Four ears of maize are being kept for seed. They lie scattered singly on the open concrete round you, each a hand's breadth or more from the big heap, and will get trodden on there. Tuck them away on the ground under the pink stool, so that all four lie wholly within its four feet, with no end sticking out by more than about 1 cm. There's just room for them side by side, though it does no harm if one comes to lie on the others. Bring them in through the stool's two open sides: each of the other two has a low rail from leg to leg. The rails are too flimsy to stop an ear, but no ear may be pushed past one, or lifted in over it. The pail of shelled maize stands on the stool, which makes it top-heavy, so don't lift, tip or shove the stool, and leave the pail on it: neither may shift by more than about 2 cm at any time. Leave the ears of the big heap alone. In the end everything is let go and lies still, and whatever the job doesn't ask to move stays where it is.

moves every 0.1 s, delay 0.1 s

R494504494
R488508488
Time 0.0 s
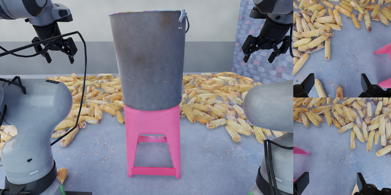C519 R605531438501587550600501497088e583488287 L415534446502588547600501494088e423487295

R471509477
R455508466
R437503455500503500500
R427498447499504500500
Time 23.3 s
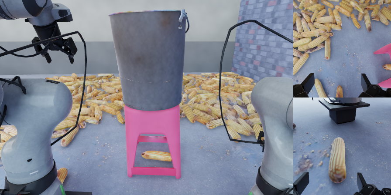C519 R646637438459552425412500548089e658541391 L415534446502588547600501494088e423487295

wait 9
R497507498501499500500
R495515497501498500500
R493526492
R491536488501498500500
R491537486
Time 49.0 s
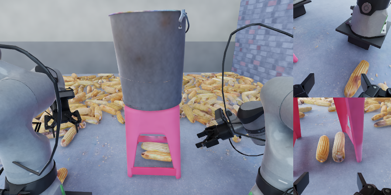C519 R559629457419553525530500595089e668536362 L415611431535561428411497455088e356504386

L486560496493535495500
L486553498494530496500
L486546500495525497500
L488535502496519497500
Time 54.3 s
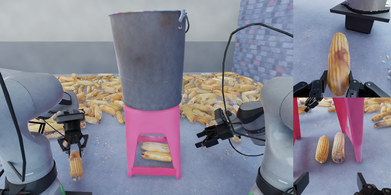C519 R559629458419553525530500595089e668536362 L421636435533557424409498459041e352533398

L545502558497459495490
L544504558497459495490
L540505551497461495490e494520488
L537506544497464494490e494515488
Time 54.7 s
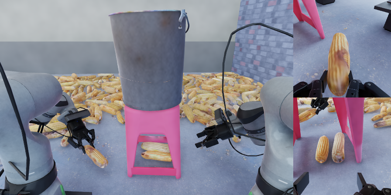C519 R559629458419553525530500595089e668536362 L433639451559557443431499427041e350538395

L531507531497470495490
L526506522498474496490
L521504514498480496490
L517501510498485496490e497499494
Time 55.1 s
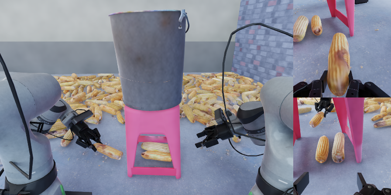C519 R559629458419553525530500595089e668536362 L441642461574556463455500411041e349542392

L512499506498490496490e499497498
L508498504498494497490
L504497502498497498490
L502497501498498499490
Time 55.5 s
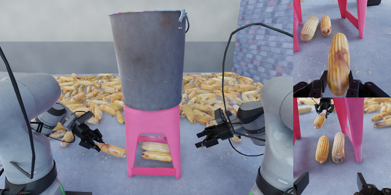C519 R559629458419553525530500595089e668536362 L445643462578554470464501407041e348542390

L501497501
L501497501
hold
hold
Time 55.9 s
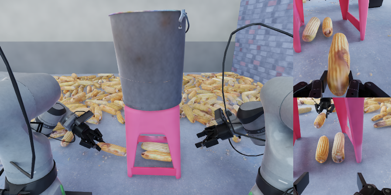C519 R559629458419553525530500595089e668536362 L445642463579553471465500406041e348542390

hold
hold
hold
hold
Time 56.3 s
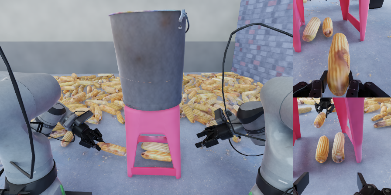C519 R559629458419553525530500595089e668536362 L445642462579553470466499406041e348541391

hold
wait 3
L508501497
L516501493501500498490
L531502487
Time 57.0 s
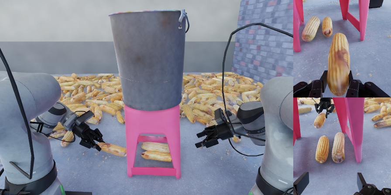C519 R559629458419553525530500595089e668536362 L446642462579554470465499406041e349541392

L544503482e504502509
L552504480e506502514
L556504480500501499490
L556503481
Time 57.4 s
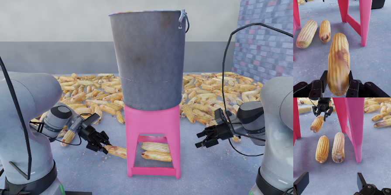C519 R559629458419553525530500595089e668536362 L457644457580552471465501406041e350541394

L555502482
L554502484
L554502484
L553502485
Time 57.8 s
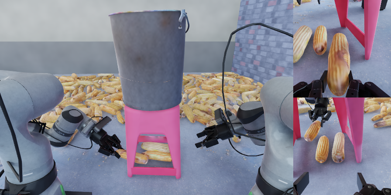C519 R559629458419553525530500595089e668536362 L472645451580552469464501407041e353542400

L552503486e516509524
L544502489e515508522
L537502491
L530501494
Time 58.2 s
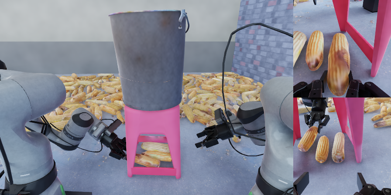C519 R559629458419553525530500595089e668536362 L485647446579553469463501407041e358542407

L525502496
L521504497498498498490
L519506498498498498490
L516504499498498498490e507509507
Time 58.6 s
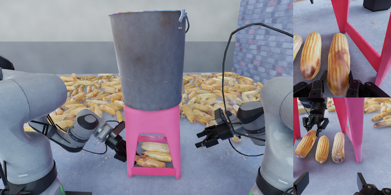C519 R559629458419553525530500595089e668536362 L490648444578554469463501407041e361543411

L513502502498498498490e506507507
L511500503
L509499503
L506499504
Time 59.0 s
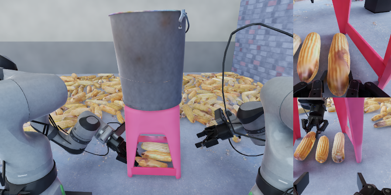C519 R559629458419553525530500595089e668536362 L492649443579553469464498407041e362543412

L505499504
L505499503
L505499503e504499504
L505499503501499498514e504498505
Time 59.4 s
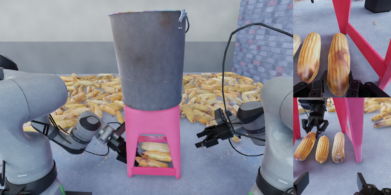C519 R559629458419553525530500595089e668536362 L493649443579553469464499407041e363543413

L505499502501500499511
L502499500500500500511
L499500499500500501505
L497500500
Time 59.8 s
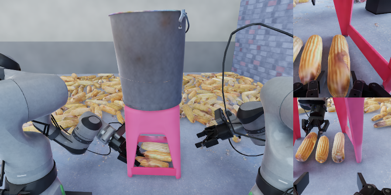C519 R559629458419553525530500595089e668536362 L495649444580552469464500407052e364543414

L496501500
L496501499
L496501499
L497501498
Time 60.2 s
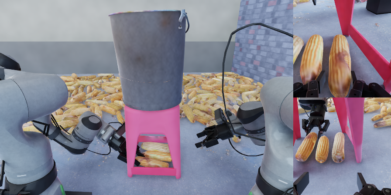C519 R559629458419553525530500595089e668536362 L495649444580552470465500406052e364543414

L498501498
L499500497
L500500496
L501500496
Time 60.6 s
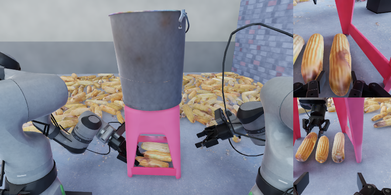C519 R559629458419553525530500595089e668536362 L494649445580552470465500406052e364542414

L501500497
hold
hold
hold
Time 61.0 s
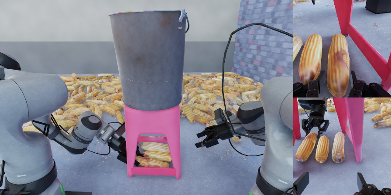C519 R559629458419553525530500595089e668536362 L494649444580552470465500407052e364542414

hold
L492497503
L484494505
L473488509
L464483510
L456477510499502498500
L452473509499503498500
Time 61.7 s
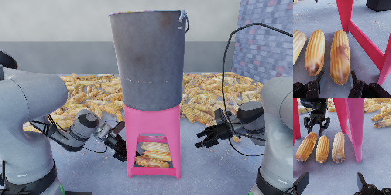C519 R559629458419553525530500595089e668536362 L488648447579554471465500406052e362539412

L440473506499508498536
L429475504500513499536
L418479501500518500534
L411482500500520501525
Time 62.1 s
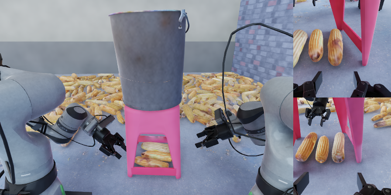C519 R559629458419553525530500595089e668536362 L471642449577554465458500409068e356532404

L409484497500522501516e492487483
L408485496500522501508e494493486
L408487494500522501500
L406489492500522501500
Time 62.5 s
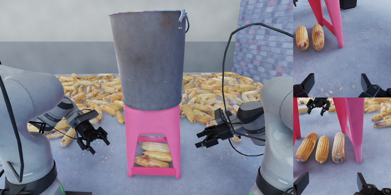C519 R559629458419553525530500595089e668536362 L445637449568555451441500419088e354525399

L405490490499521500500
L403489489499520500500e495505493
L402489487499519500500e495507493
L402489486499519500500
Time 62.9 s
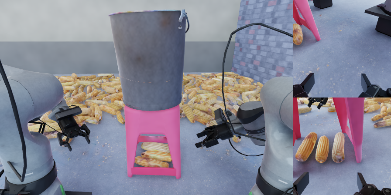C519 R559629458419553525530500595089e668536362 L420634447556556439426501433088e354523398

L402490484498517500500
L402491483498516500500
L406496482497515500500e494518496
L409500481496513500500e493523497
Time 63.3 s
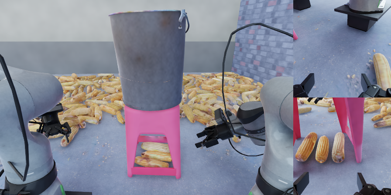C519 R559629458419553525530500595089e668536362 L394630445545556431416502446088e353522396

L423509482496510500500
L437517485496506498500
L456523487496503498500
L468525489495502498500e493544499
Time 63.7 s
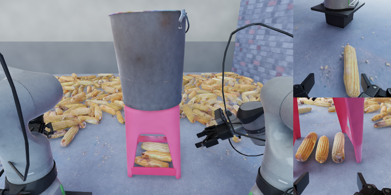C519 R559629458419553525530500595089e668536362 L373630442537557426410501456088e352525396

L479520492495501499500e494539499
L486514494496501499500
L490508496497499499500
L489504495497499500500
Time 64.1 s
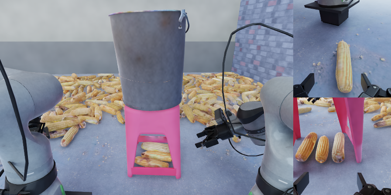C519 R559629458419553525530500595089e668536362 L369635441536555425410501457088e352530396

L488502495497499500500
L488502494497499500500
L491503494497499500500
L496504495
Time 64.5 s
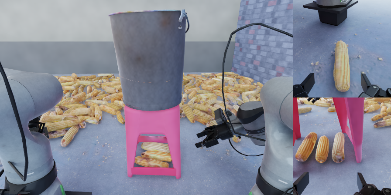C519 R559629458419553525530500595089e668536362 L367635441535554424409500458088e351532396

L499503497
L502502500
L502499501
L501497502
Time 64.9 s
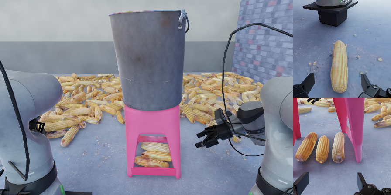C519 R559629458419553525530500595089e668536362 L366636440537553424410501457088e351535395

L500497501
L499498500
L498499499
L498499498
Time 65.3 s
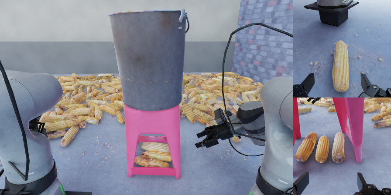C519 R559630458419553525530500595089e668536362 L367636440537553424410501456088e351536395

L498499498
L499499499
L499499499
L499499499
L499499498
L499499498
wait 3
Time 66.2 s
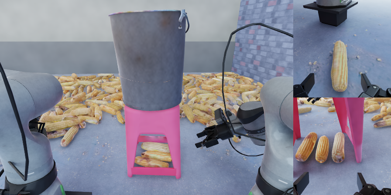C519 R559630458419553525530500595089e668536362 L366636440536553423410499457088e351535396

hold
hold
hold
hold
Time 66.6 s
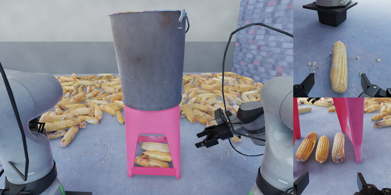C519 R559630458419553525530500595089e668536362 L366636440536553423410499457088e351535396

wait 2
L501508498501498499500
L502515496501497499500
L505526490501497499500
L509534486501496499500
L512534486501497498500e492523484
L513532487502497498500e492524483
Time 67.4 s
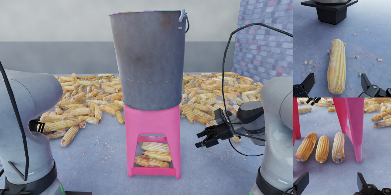C519 R559630458419553525530500595089e668536362 L366641436536552423410498456088e350536395

L512528490502498499500
L511525493502497500500
L508518498502498501488
L506513501502498501488
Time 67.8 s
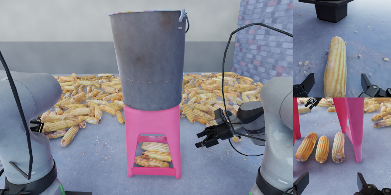C519 R559630458419553525530500595089e668536362 L369647432538551423410500456087e349539392

L504509503502498501483
L503508504501498502492
L503508504501498502486
L503508504501498502493
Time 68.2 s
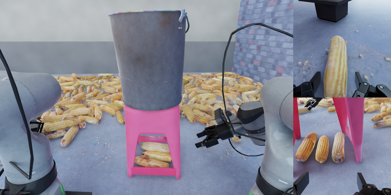C519 R559630458419553525530500595089e668536362 L369648431538552423410500455068e349540391

L503507504502498501460
L504505503501498500460
L503502502501499499460
L501501501501499499460
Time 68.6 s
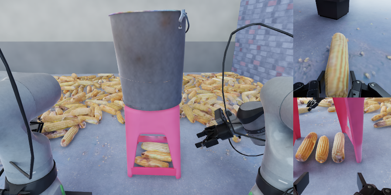C519 R559629458419553525530500595089e668536362 L370649432538553424411499454048e348541391

L501501501500500499460
L501501501500500500460
L501501501500501500460
hold
